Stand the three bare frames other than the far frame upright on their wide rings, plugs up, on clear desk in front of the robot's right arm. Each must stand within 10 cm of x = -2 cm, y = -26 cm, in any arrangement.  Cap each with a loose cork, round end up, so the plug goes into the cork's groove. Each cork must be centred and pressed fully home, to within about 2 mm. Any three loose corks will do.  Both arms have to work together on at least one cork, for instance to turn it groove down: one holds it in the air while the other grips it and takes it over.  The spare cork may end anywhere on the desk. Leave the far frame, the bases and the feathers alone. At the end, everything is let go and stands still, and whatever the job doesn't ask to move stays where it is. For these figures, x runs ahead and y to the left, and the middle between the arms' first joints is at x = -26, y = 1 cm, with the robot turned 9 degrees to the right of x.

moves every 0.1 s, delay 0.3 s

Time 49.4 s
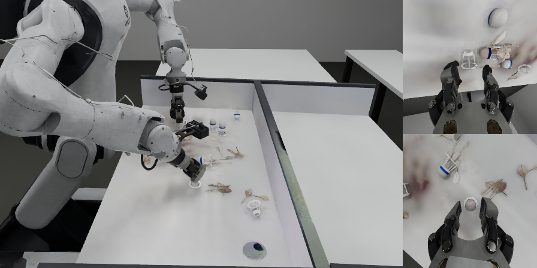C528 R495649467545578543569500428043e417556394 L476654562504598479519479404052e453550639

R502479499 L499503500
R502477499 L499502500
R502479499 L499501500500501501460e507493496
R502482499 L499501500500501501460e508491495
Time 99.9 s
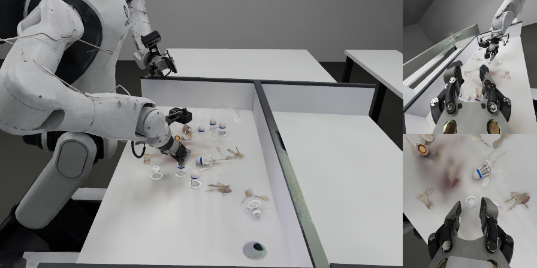C528 R484642482536579550581500442043e420558395 L468592553542494410416535458039e418537656

R508498538501502499500
R509499538
R508500537501501500500
R508500536501502500494
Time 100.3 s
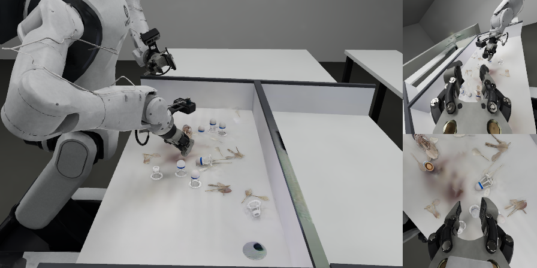C528 R487640493539579548579499438043e425563398 L468591555543494410416535458039e414536656

R508499537501502499494
R508500536e518527526
R508500537500501500500e517526528
R508500537500503500500
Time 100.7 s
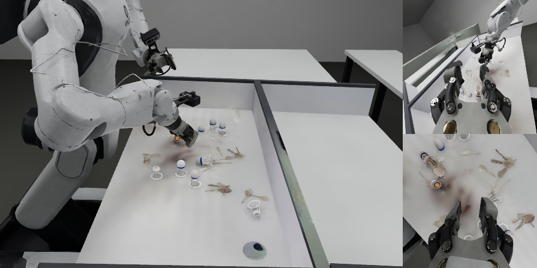C528 R490641508540579547576500436038e434573407 L468591555543494410416535458039e414536656

R508499537
R508500536501501500500
R509500535501502500500
R509500535500502499500
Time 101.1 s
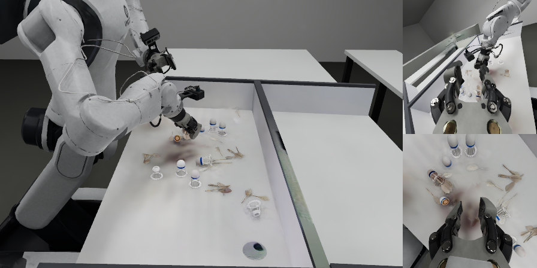C528 R493641524541579546575500433038e443583420 L468591555543494410416535458039e414536656

R509501535500502499500
R508500536500502500500
R508500534
R506499521e503508521
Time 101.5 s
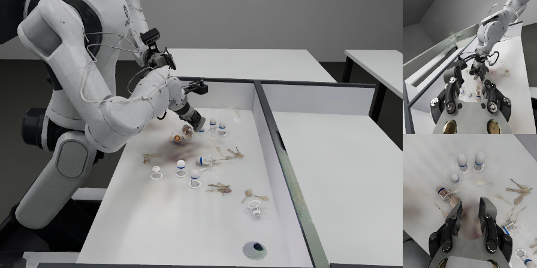C528 R496642536543579545572500431038e449588432 L468591555543494410416535458039e414536656

R505502516500502499500e499508518
R505504517501503500500
R503503519
R503503514500501499500
